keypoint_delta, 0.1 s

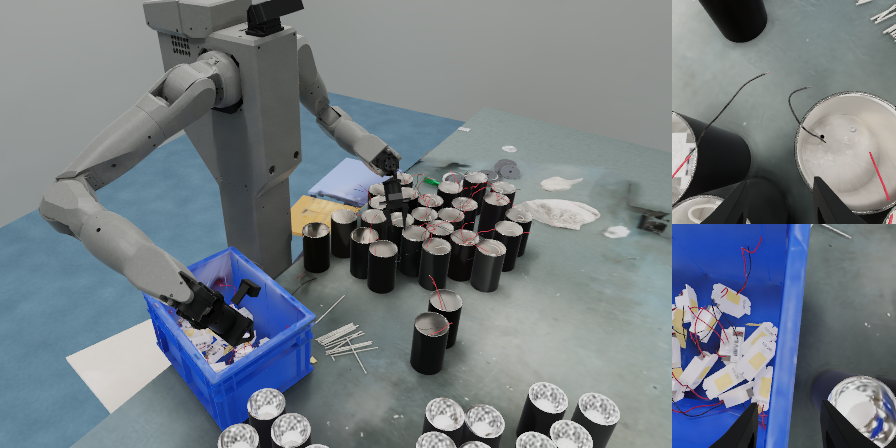R -211 905 875, 33 85 41, 75 2 -66, 35. L 204 995 1433, 13 77 -62, -99 14 -3, 36. Camera 1212, 0 56 83, 100 0 0

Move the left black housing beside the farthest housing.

R499484467502496508509495502 L517497483477513523486512507
